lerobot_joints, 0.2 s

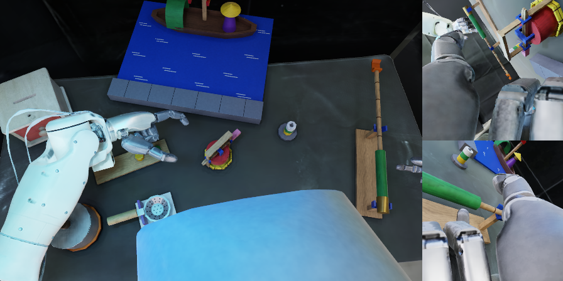R joints 141 -99 -81 77 18 35 -33, 317 -443 110, 43 90 -1, 0 1 100, 48, tips -47 -67 201, -43 -123 200, -20 -77 98, -1 -80 91, 17 -86 81. L joints 37 -43 54 85 -96 43 14, 426 103 134, -42 -72 -56, 91 -29 -30, 93, tips -63 48 198, -64 156 196, -20 75 101, 1 78 94, 18 84 83. Camera 173 44 791, 36 -4 -93, -11 -99 0
{"right_j1.pos": 140.8, "right_j2.pos": -99.1, "right_j3.pos": -81.5, "right_j4.pos": 77.4, "right_j5.pos": 17.8, "right_j6.pos": 35.1, "right_j7.pos": -32.9, "right_grip.pos": 50, "right_thumb_x.pos": -46.8, "right_thumb_y.pos": -67.1, "right_thumb_z.pos": 201.1, "right_index_x.pos": -43.0, "right_index_y.pos": -122.7, "right_index_z.pos": 200.0, "right_middle_x.pos": -20.2, "right_middle_y.pos": -76.8, "right_middle_z.pos": 98.3, "right_ring_x.pos": -0.6, "right_ring_y.pos": -80.0, "right_ring_z.pos": 91.4, "right_little_x.pos": 16.8, "right_little_y.pos": -86.3, "right_little_z.pos": 80.9, "left_j1.pos": 36.7, "left_j2.pos": -43.2, "left_j3.pos": 53.9, "left_j4.pos": 84.8, "left_j5.pos": -96.3, "left_j6.pos": 43.2, "left_j7.pos": 13.8, "left_grip.pos": 98, "left_thumb_x.pos": -62.5, "left_thumb_y.pos": 47.5, "left_thumb_z.pos": 197.9, "left_index_x.pos": -64.0, "left_index_y.pos": 156.2, "left_index_z.pos": 196.3, "left_middle_x.pos": -20.3, "left_middle_y.pos": 75.3, "left_middle_z.pos": 100.6, "left_ring_x.pos": 0.5, "left_ring_y.pos": 77.8, "left_ring_z.pos": 94.5, "left_little_x.pos": 18.3, "left_little_y.pos": 83.9, "left_little_z.pos": 82.9}

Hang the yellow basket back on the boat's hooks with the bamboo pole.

{"right_j1.pos": 144.4, "right_j2.pos": -99.0, "right_j3.pos": -85.8, "right_j4.pos": 77.2, "right_j5.pos": 17.6, "right_j6.pos": 34.8, "right_j7.pos": -31.9, "right_grip.pos": 53, "right_thumb_x.pos": -46.6, "right_thumb_y.pos": -67.6, "right_thumb_z.pos": 201.0, "right_index_x.pos": -42.7, "right_index_y.pos": -122.2, "right_index_z.pos": 199.9, "right_middle_x.pos": -20.3, "right_middle_y.pos": -76.9, "right_middle_z.pos": 98.3, "right_ring_x.pos": -0.6, "right_ring_y.pos": -80.0, "right_ring_z.pos": 91.3, "right_little_x.pos": 16.8, "right_little_y.pos": -86.3, "right_little_z.pos": 80.9, "left_j1.pos": 36.7, "left_j2.pos": -43.2, "left_j3.pos": 53.9, "left_j4.pos": 84.8, "left_j5.pos": -96.3, "left_j6.pos": 43.2, "left_j7.pos": 13.8, "left_grip.pos": 100, "left_thumb_x.pos": -62.4, "left_thumb_y.pos": 48.2, "left_thumb_z.pos": 198.1, "left_index_x.pos": -63.7, "left_index_y.pos": 155.8, "left_index_z.pos": 196.5, "left_middle_x.pos": -20.3, "left_middle_y.pos": 75.3, "left_middle_z.pos": 100.6, "left_ring_x.pos": 0.5, "left_ring_y.pos": 77.8, "left_ring_z.pos": 94.4, "left_little_x.pos": 18.3, "left_little_y.pos": 83.9, "left_little_z.pos": 82.9}
